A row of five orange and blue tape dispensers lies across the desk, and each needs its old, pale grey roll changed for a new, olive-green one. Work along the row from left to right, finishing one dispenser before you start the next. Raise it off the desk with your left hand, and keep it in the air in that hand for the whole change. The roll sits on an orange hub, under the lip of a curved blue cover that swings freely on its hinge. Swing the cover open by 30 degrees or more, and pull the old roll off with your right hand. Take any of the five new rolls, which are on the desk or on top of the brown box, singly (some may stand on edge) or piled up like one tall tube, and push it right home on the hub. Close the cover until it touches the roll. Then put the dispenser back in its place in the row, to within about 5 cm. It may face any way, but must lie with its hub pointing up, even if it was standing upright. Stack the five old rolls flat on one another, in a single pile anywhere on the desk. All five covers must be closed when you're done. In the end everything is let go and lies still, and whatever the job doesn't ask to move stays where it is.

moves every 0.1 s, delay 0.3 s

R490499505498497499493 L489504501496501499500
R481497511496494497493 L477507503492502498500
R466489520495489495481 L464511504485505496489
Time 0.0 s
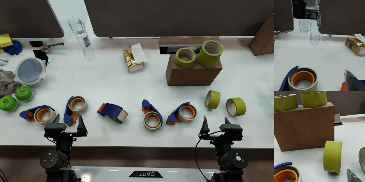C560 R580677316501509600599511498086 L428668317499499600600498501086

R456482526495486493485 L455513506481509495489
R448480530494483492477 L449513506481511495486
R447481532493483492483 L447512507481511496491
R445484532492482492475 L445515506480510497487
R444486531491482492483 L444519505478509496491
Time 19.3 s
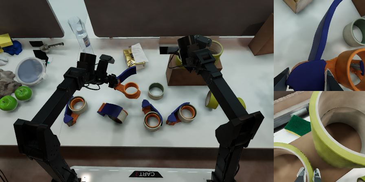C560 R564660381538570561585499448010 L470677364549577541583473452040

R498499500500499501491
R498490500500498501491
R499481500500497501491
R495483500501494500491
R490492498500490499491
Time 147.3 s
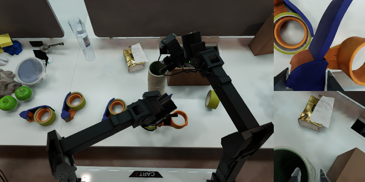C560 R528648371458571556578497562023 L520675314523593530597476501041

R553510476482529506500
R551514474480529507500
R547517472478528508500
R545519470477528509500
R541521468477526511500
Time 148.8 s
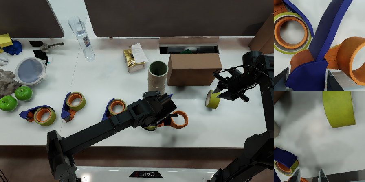C560 R583670336463592507571534439023 L520675314523593530597476501041

R515521490479527516500
R514520494480528515500
R513519498480529515500
R512519502481530514500
R511519504481530514500
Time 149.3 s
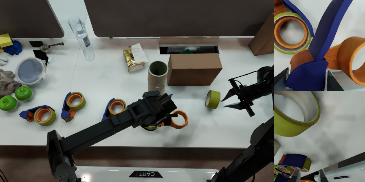C560 R593680332446584501537524410023 L520675314523593530597476501041

R510517508483530513500
R509517510483530512500
R506512509486524510500
R503509507489518508500
R500504503493510506500
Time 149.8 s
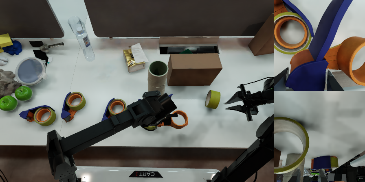C560 R601691336433574509486499401023 L520675314523593530597476501041

R498501500496505505500
R497499498497503504500
R497499498498502503500
R496499498498502503500
R496498498498501503500
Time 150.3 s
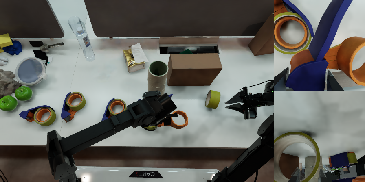C560 R603693338431572513472491405023 L520675314523593530597476501041

R497498498498501502500
R498499498
hold
hold
R493509499500499501500
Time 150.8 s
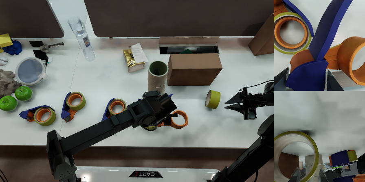C560 R602693337430570513471489405023 L520675314523593530597476501041

R487518498
R484519500501498501500
R484515504
R485507506
R487503506
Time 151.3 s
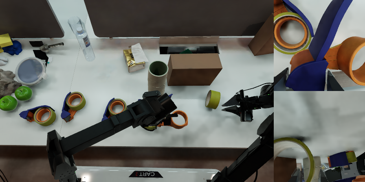C560 R599698336429569511472486405023 L520675314523593530597476501041

R493499505
R498499503
R500499502501500499477
R500499501501500499477
R500499501501500499490
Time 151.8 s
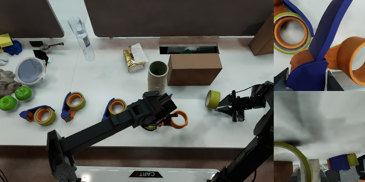C560 R593701337428569511473487405023 L520675314523593530597476501041

R500500501501499499492
R500500501501499499492
R500500500500500499492
R501490500
R501480500
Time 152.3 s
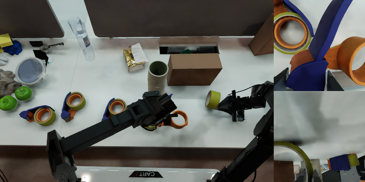C560 R593701338428569512472487405010 L520675314523593530597476501041

R490472496501496501492
R480471490502491503492
R475473489507483501492
R476475490513479499492
R481477493517475497492
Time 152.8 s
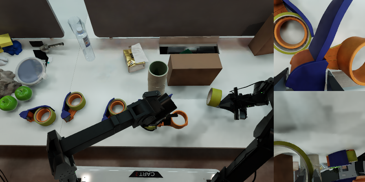C560 R590692337429569509477489403010 L520675314523593530597476501041

R486480494519474495492
R491483495520473493492
R493483496521473493492
R494484498522474493492
R494485499522474493492
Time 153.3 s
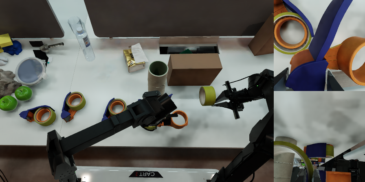C560 R582683334430572501510512401010 L520675314523593530597476501041

R496485500522474492492
R497486500522474492492
R498486501522474492492
R498486502522474492492
R498487502522474492492
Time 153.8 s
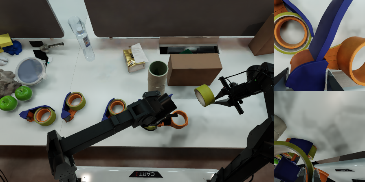C560 R579674333440580501554541426010 L520675314523593530597476501041

R499487503523474492492
R499487504524474492492
R499487504524474492492
R497487504523474492492
R496488504523474493492
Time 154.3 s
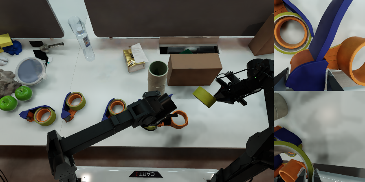C560 R578668334449585508581551470010 L520675314523593530597476501041

R495489503523474494492
R494489503523473494492
R490489503523473495492
R487489502523473496492
R484489501523472497492
